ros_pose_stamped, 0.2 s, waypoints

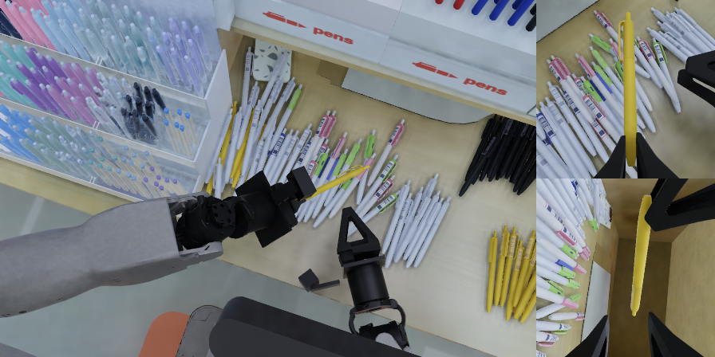R 379 -11 111, 85 51 -10, 5 12 99, 31. L 375 79 125, 50 -51 -70, -71 -70 0, 8. Camera 154 53 1193, 22 7 -97, 32 -95 0
right_pose: {position: {x: 0.3792, y: -0.0109, z: 0.1109}, orientation: {x: 0.339, y: 0.661, z: 0.569, w: 0.351}}
right_gripper: {position: 0.0307}
left_pose: {position: {x: 0.3749, y: 0.0791, z: 0.1251}, orientation: {x: 0.850, y: -0.357, z: 0.357, w: 0.148}}
left_gripper: {position: 0.0083}

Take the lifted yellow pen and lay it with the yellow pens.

right_pose: {position: {x: 0.3600, y: 0.0142, z: 0.1089}, orientation: {x: 0.352, y: 0.610, z: 0.618, w: 0.350}}
right_gripper: {position: 0.0321}
left_pose: {position: {x: 0.3743, y: 0.0785, z: 0.1230}, orientation: {x: 0.852, y: -0.358, z: 0.351, w: 0.153}}
left_gripper: {position: 0.0019}
